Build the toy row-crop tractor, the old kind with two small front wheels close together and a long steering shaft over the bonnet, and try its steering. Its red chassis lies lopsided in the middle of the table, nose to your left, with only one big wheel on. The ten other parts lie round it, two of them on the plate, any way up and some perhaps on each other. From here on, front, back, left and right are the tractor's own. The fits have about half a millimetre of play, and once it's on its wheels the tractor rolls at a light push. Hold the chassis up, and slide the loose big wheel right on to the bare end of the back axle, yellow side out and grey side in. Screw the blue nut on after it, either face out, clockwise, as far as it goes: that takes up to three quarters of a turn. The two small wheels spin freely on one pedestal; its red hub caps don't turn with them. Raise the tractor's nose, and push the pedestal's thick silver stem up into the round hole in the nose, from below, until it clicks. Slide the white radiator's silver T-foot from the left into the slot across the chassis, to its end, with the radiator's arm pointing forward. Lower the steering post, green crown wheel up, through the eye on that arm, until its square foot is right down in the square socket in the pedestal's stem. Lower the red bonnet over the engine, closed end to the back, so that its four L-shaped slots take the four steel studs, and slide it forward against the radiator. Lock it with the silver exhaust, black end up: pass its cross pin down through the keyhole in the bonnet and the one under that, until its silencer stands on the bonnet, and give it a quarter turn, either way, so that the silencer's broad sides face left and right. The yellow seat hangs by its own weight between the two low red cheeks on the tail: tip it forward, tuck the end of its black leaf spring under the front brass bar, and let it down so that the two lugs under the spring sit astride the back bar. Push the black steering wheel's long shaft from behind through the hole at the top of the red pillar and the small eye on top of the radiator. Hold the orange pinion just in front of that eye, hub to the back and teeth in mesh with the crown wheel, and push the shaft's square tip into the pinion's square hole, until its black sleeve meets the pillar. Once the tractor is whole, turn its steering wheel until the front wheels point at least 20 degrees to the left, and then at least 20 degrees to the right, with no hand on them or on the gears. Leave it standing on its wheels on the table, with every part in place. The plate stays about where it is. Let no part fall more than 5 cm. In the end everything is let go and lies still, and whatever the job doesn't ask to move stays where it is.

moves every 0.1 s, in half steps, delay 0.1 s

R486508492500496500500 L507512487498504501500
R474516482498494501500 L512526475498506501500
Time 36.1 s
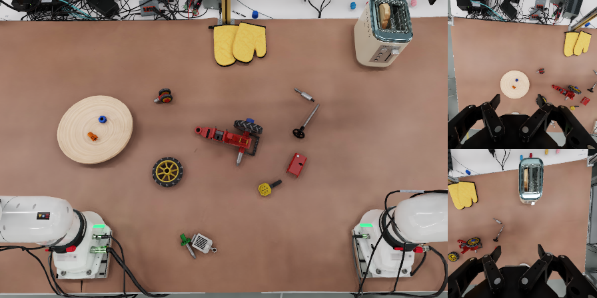C569 R647641405500600495600500494089e638592292 L383631399503600501600497506090e374590283

R441534464501484502460 L529556452496516502471
R415548449504476503460 L544578430496526502471
R386560433508468502462 L559600408501536502471
R369568419511462503478 L567614393503544501486
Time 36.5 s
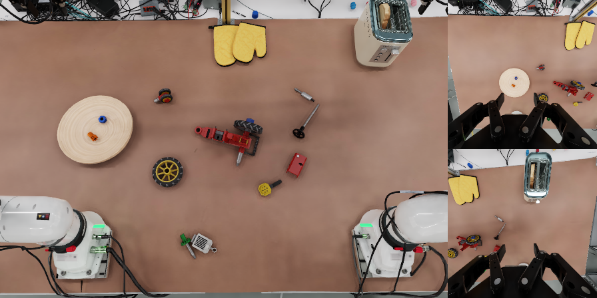C569 R640647403500600493600500501064e637591289 L387640395502600497600498499067e375590280

R363572413515458503493 L572624386506548499500
R364576410517458502500 L573628383506550499500
R367578411517458502500 L576630393506550499500
R371578413516456500500 L580630404505552497500
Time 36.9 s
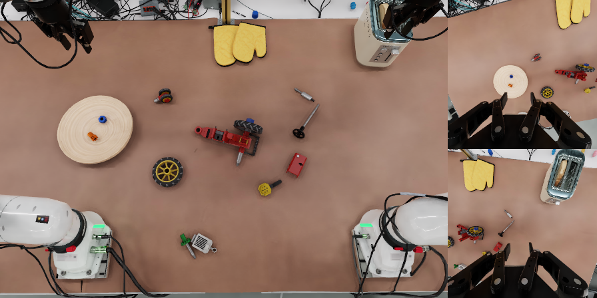C569 R618658394499600498598501520049e636589277 L399659382500600496597499475060e375589268

R371576418516456500500 L586630419505552497500
R371576422516456500500 L589630429505552497500
R372574424516458500500 L588626427505552497500
R370574425516458500500 L588622423505550497500
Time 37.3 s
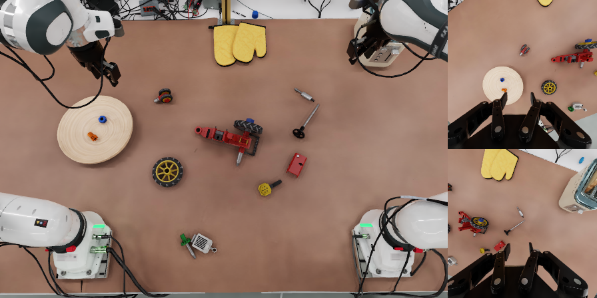C569 R596671384500600504591498541049e636589268 L412680371499600497586499450060e375589262

R371572427516458500500 L582618412505550497500
R371570427516458500500 L575614404504548495500
R372570429516458500500 L569614396503548496500
R371570431516458500500 L564612392503548496500
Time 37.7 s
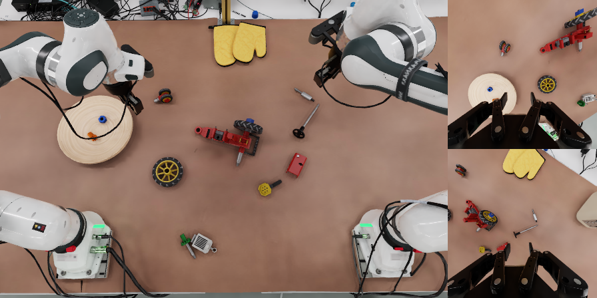C569 R574683374499599511581495559049e635589266 L425700359498600497571499429060e375589261

R371570436515458499500 L559612388504548498500
R368574442514458497500 L557614387503548496500
R366578446515458494500 L554616386501548497500
R361580450515460494500 L551618388501548497500
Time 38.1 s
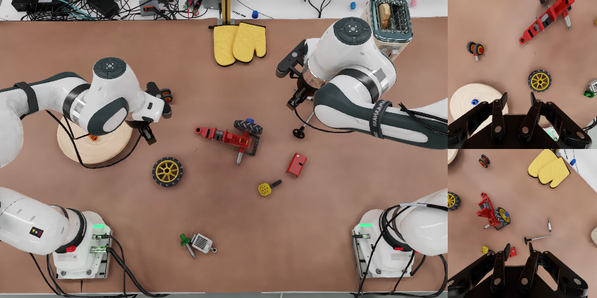C569 R554694363496598518566489574049e633589267 L435717342497600499551500414060e376589260

R357582451513462495500 L548608403500542496500
R352582451513464495500 L544596417500538496500
R348578451513464495500 L537568446502528495500
R342574452511464496500 L530544468502520495500
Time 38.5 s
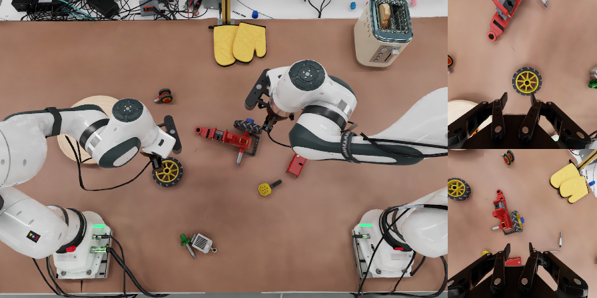C569 R534706353495597525549480585049e625590275 L441733327498600500532501405060e379589264

R355566461511468496500 L520524487502512495500
R369558469509472495500 L511510496503506496500
R403542485510480497500 L506504499
R430526497508486498500 L505502497
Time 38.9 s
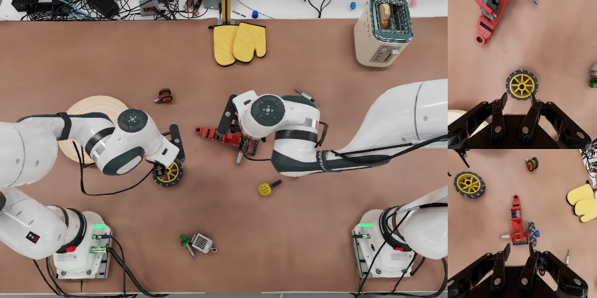C569 R515717346494595530532474591049e615593287 L444737324499600500527501404060e381589267

R457510505506492499500 L504502498
R476498506 L504502498
R486492508 L503502496
R489490506
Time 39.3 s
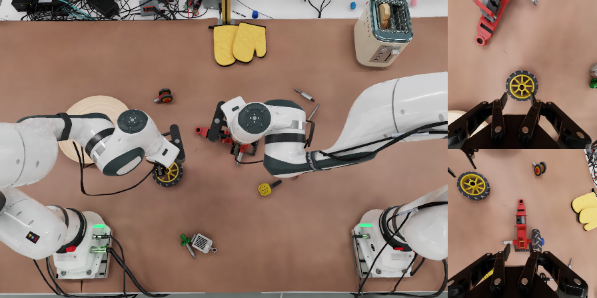C569 R510720345493595531528472592049e610596292 L444737324500600501527501404060e381589267

R491492505
R493492504
R494494501
R496496502
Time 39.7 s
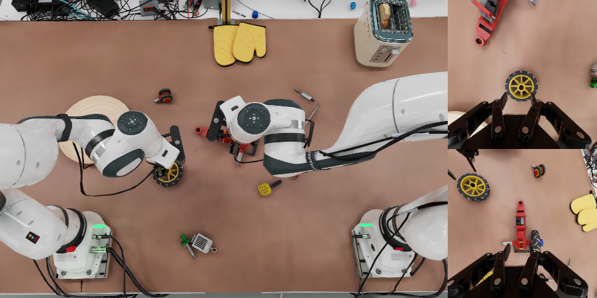C569 R509719346493594532527471592049e610596292 L444737324500600501526501403060e381589267

hold
hold
hold
hold
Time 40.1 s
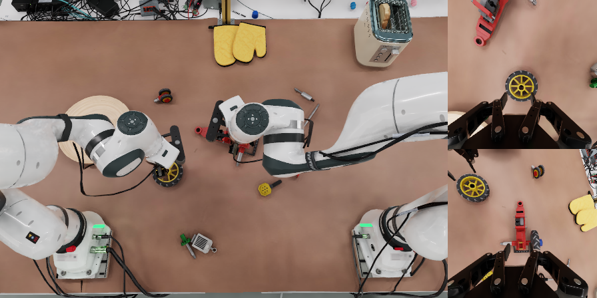C569 R508718346493594533528470591049e610596292 L444737324500600501526501403060e381589267

hold
L499506498498500501486
L499512494496502502486
L497530490494502501487
L495546487492500502500
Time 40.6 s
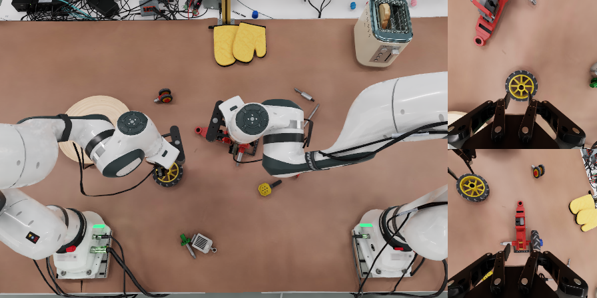C569 R508719346493594533528470591049e610596292 L444737324500600501525501403046e382589268

L496564489494500501500
L497576495
L501574502
L504568507498496501500
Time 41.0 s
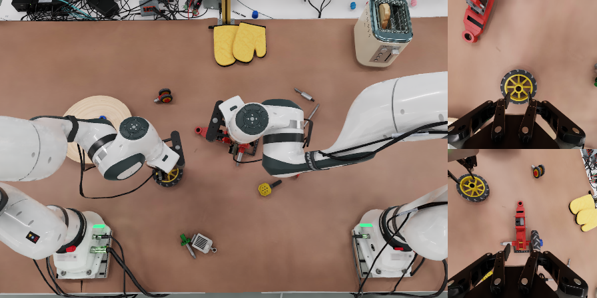C569 R508719346493594532528470591049e610596292 L443745322500600500524500403046e385590274

L507552508
L510538510
L509524513500496500500
L509514516
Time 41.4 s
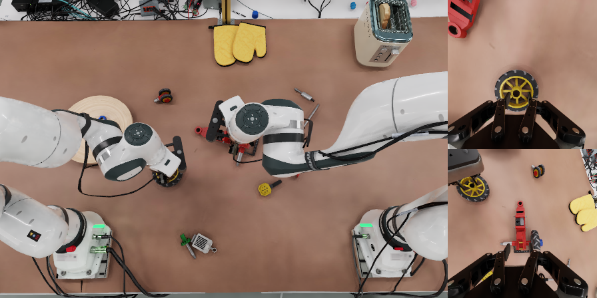C569 R508719346493594532528470591049e610596292 L443752321500600499523499403046e390592284

L504510516
L503506514
L500506513
L502506512
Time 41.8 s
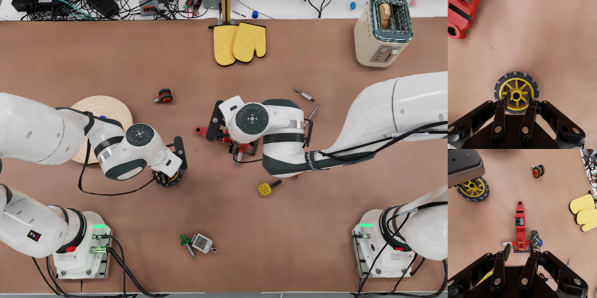C569 R508719346493594533528470591049e610596292 L444753322500600500523500403046e390592286

L502506512
L501506511
L501506506
L499504503
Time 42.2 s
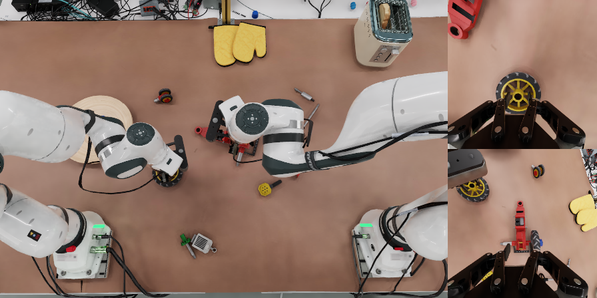C569 R508719346493594533528470591049e610596292 L444753323500600500525500403046e391593287

hold
hold
hold
hold
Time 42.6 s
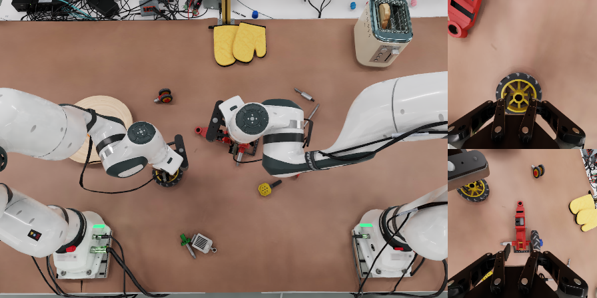C569 R508719346493594533528470591049e610596292 L444754323500600499525499403046e391593288

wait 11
L500498500503502501460
L500498500503502501460
L500498500502500499460
L498498501500498500470
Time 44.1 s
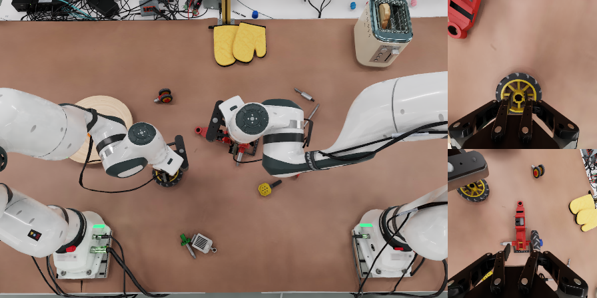C569 R508719346493594533528470591049e610596292 L444754323499600500524500403029e391593288

L498498501500498500474
L498498501500498500474
L498498501500500500474
hold
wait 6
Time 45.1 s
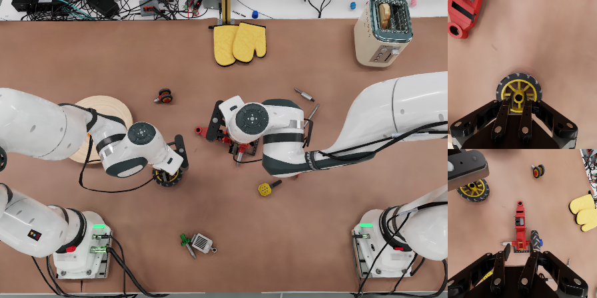C569 R508719346493594533528470591049e610596292 L444754323500600500525500403027e391593288

hold
R500506500500500500518 L501494497
R501512502498502501518 L502488499502502499490
R500526504498502501516 L503476501
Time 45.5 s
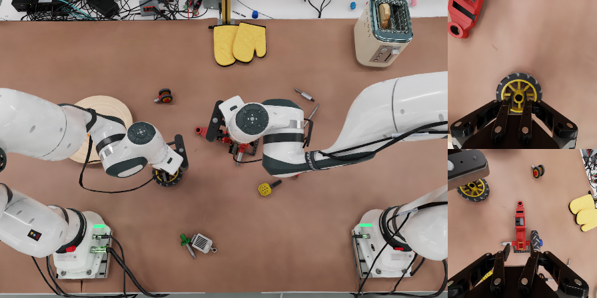C569 R508719346493594533527470591057e610596292 L444753323500600500525500403027e391593287

R498536505 L503464501
R495546507 L502456499
R492552507 L498452496
R491556509 L496460493
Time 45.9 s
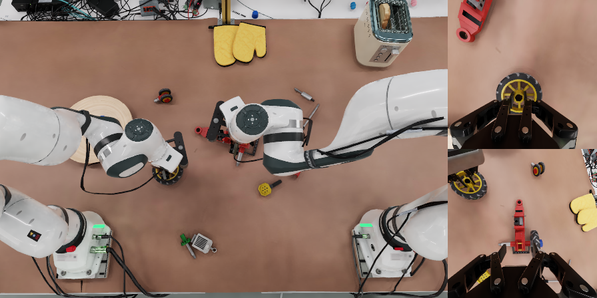C569 R509722347493594533527470591068e609597294 L445749324501600500526500403027e389591283

R488558511 L492470490499502503490
R485562515 L492484490
R482566517 L495494491
R479562516 L498500492
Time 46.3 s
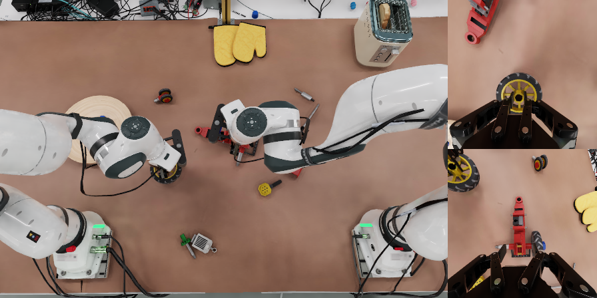C569 R509730350494594533527470591068e605600299 L444745324501600501525501403027e386590276

R478558514 L501502493
R481544511 L502502495
R481532508499502503500 L502502495
R484520504 L504500495
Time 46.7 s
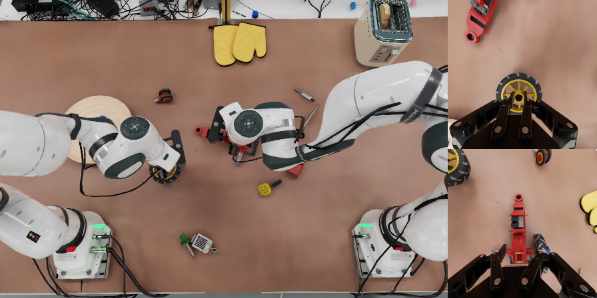C569 R508738352494595532527471592068e602604304 L444745324501600501525501403027e386590276

R486512503 L505500497
R488506500 L504500500
R490504499 L504500503
R492504498 L502500504
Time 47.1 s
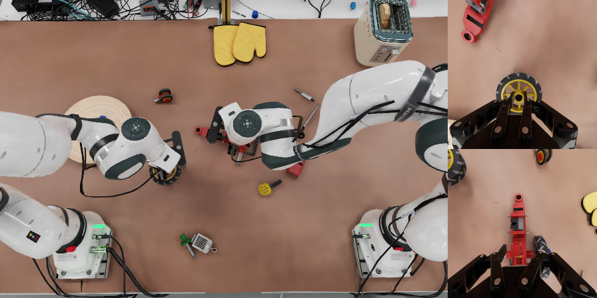C569 R508740353493594532528471592068e600605305 L444745323500600500524500403027e386590275

R492504498 L502500504
R492504498
R492504498
R495504498
R496502500
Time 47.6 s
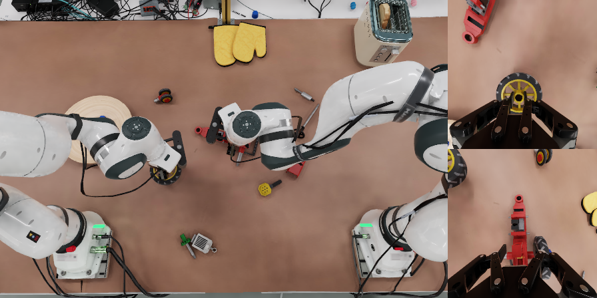C569 R507740352493594532528471591068e600606305 L444744323500600500524500403027e386590275

hold
hold
hold
hold
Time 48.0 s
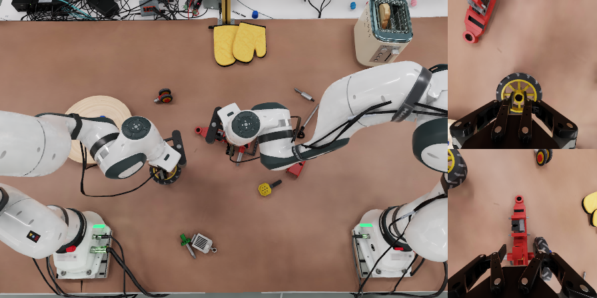C569 R506741353493594532529471591068e600606305 L444744323500600500525500403027e386590276

R502500499501500502460
R502500499501500502460
R504500498500500500460
R505500497500500500460
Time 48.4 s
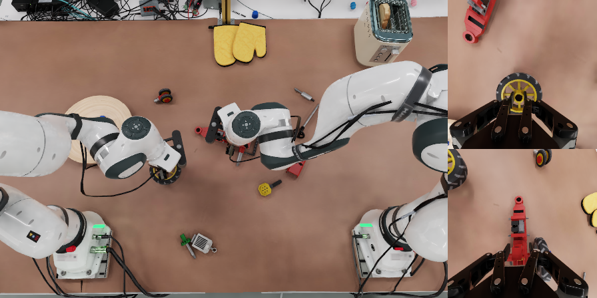C569 R506740353492594532529471591043e600606305 L444744323500600500525500403027e386590275

R505500497500500500464
R505500497500500500476
R505500497500500500483
R505500497500500500483
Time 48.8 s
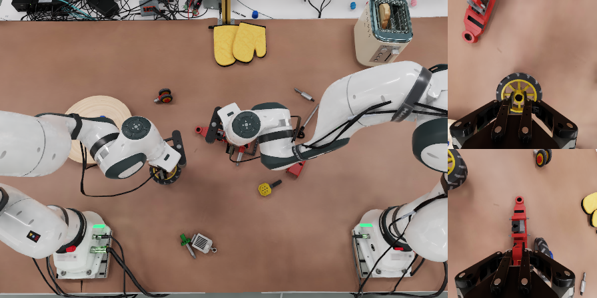C569 R506740353492594532529471591017e600606305 L444744323500600500525500403027e386590276

R505500497500500500483
R505500497
R505500497
R505500497
R505500497
R505500497
R505500497
R505500497
R505500497
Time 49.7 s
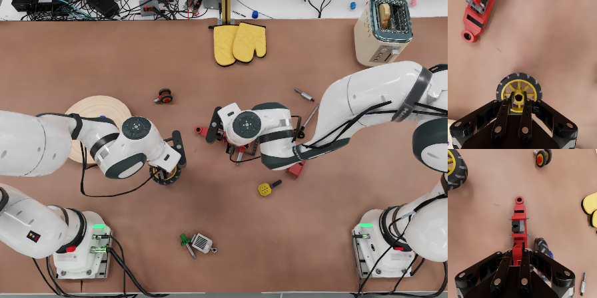C569 R506740353492594532529471591017e600606305 L444745323500600500525500403027e386590276

R505500497
R504500498
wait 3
R500492500 L509496504503506501490
R500484500 L516490505504514500490
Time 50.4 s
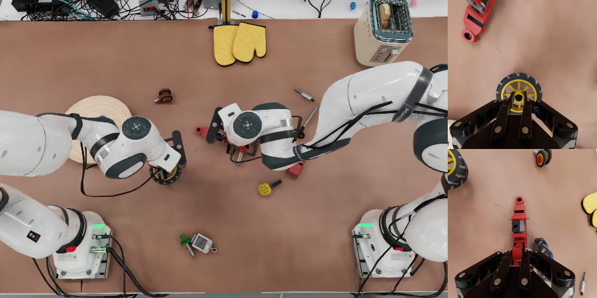C569 R506740353492594532529471591017e600606305 L444745323500600500525500403027e386590276

R501468506498500501490 L537480509511536499490
R503450510496500502490 L552470515516556500490
R505432522488502507490 L571458521523580501490
R502416533481500511490 L583450523529596503490
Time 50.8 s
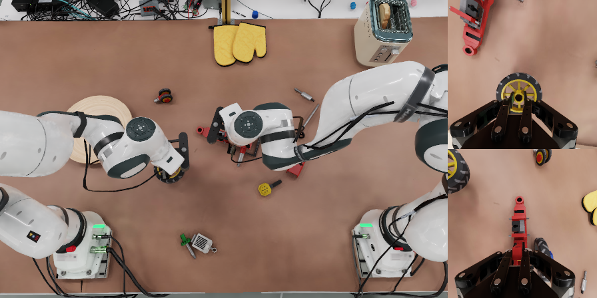C569 R508740352492595531530473591017e601605305 L450742324501600504505504400027e386590275

R498408547471498518490 L590446524531606506490
R494410556466496525490 L594442522534612509490
R492420561461496528490 L595442519534614513490
R488428566456496533490 L595442516535614518490
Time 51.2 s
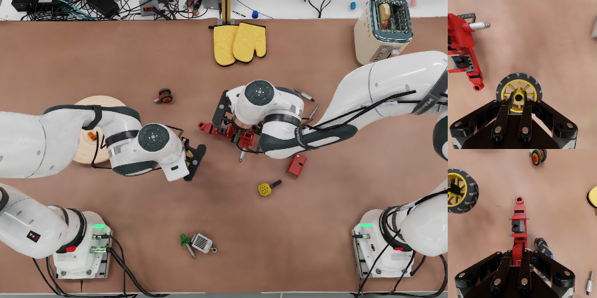C569 R510732356486598514533491594017e608602306 L463735329504598518452518414027e387590275

R486434569453496535490 L595444516535612522490
R477438574448496538490 L595446516538610527490
R467446577442496541490 L595448516538608532490
R459452579440496544490 L598450517538606536490
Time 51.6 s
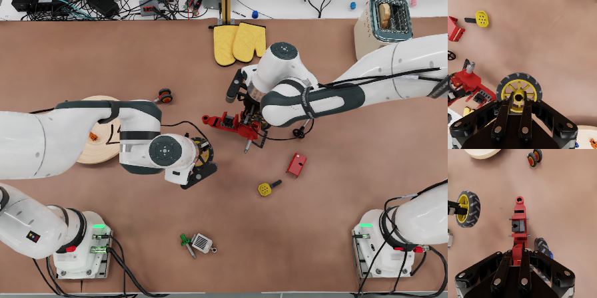C569 R516727364475596491534517593017e616603313 L477726332509594533411523460027e388590275

R453460580436496546490 L598450517539606542490
R450464580436496549490 L599450519543604545490
R449466569439496547490 L599452519542602548490
R451464561444496547490 L601452518544600551490
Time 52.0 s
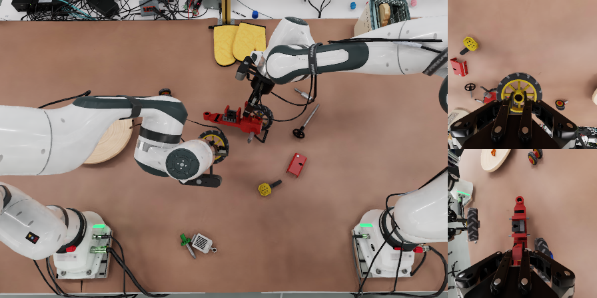C569 R518727371465586463530547583017e623613327 L490718335512588546402504518027e391591278

R452458545456496540490 L599450519544596556490
R455452534466496534490 L602450520547594556490
R456444528480498529490 L595456523545588557490
R458442523487500526490 L586462528542582557490
